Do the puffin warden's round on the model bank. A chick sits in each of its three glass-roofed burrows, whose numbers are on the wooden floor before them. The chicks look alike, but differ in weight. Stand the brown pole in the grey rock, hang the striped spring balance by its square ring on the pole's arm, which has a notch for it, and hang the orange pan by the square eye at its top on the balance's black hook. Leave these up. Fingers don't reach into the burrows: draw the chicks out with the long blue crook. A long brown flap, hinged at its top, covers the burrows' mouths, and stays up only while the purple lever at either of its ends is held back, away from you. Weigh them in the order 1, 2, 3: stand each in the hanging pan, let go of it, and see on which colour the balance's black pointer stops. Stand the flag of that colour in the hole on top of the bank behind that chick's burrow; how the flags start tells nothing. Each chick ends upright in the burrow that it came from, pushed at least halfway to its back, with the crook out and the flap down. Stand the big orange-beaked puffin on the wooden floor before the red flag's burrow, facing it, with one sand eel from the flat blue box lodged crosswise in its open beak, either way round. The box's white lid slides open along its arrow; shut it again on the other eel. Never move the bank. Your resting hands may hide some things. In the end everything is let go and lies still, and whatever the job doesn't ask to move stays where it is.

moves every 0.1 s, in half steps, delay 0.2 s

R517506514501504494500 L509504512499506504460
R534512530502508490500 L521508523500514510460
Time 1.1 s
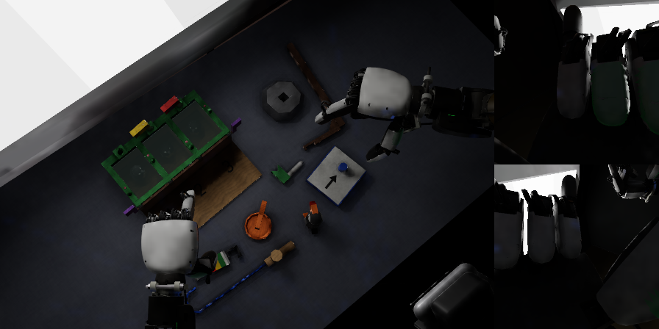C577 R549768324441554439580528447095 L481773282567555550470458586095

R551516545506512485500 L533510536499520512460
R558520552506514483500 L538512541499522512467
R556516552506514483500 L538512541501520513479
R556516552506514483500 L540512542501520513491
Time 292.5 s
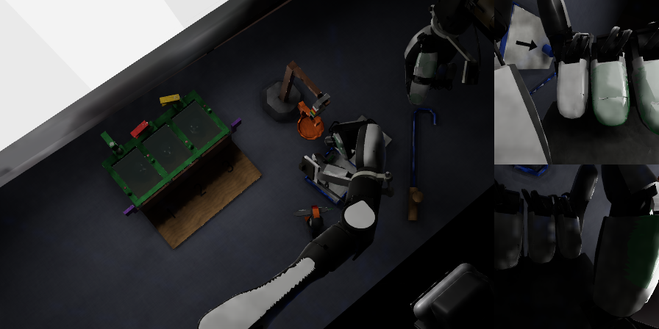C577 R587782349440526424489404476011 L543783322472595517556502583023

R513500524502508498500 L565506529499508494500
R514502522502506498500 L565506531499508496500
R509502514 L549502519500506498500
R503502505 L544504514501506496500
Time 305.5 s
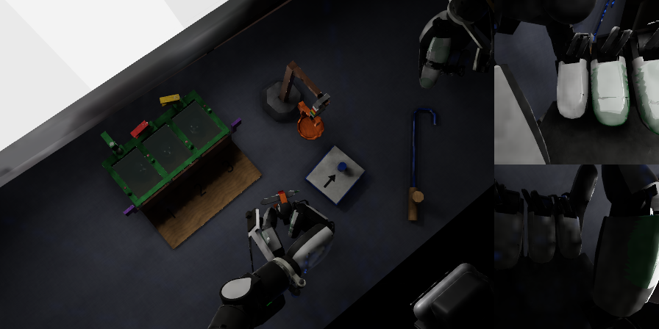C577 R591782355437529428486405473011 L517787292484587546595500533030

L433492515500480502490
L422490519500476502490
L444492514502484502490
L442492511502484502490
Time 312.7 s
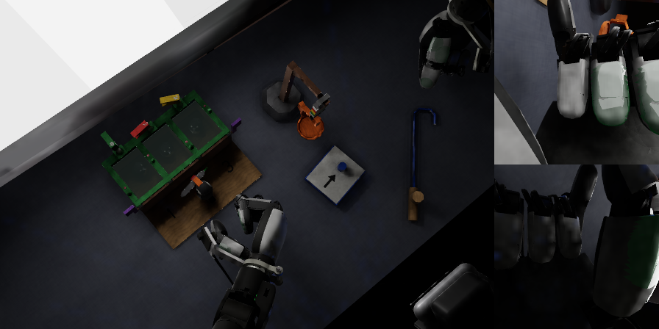C577 R591782355437529428486405473011 L495787289463586537569498573046

hold
hold
hold
hold
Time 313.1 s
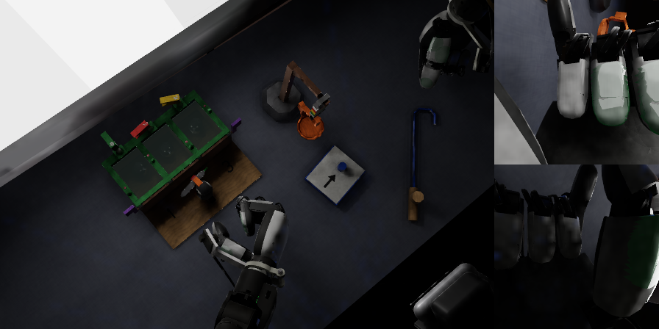C577 R591782355437529428486405473011 L495787289463586536568498573046

hold
hold
hold
hold
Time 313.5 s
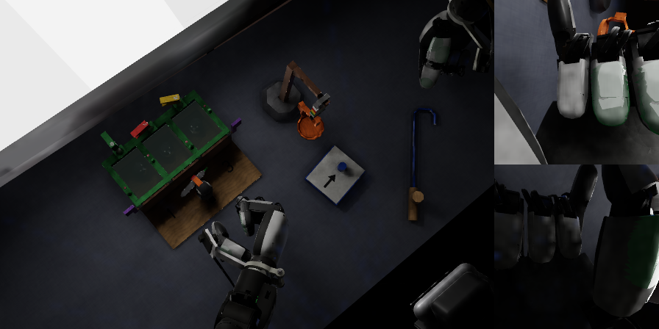C577 R591782355437529428486405473011 L495787289463586536568498573046

hold
hold
hold
hold
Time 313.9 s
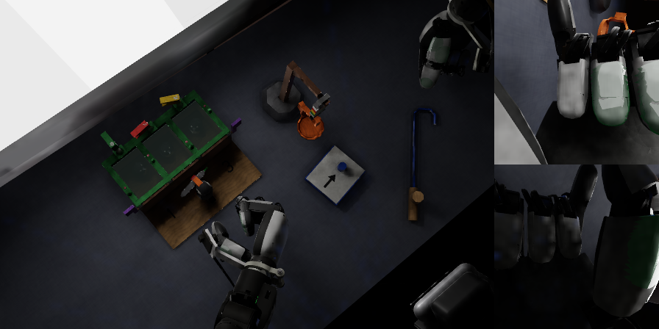C577 R591782355437529428486405473011 L495787289463586536568499573046

hold
hold
hold
hold
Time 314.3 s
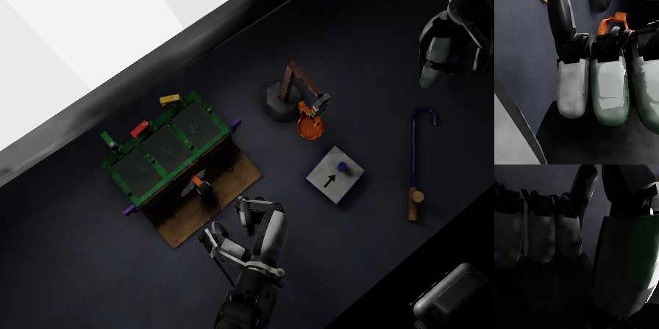C577 R591782355437529428486405473011 L495787289463586536568499573046

done
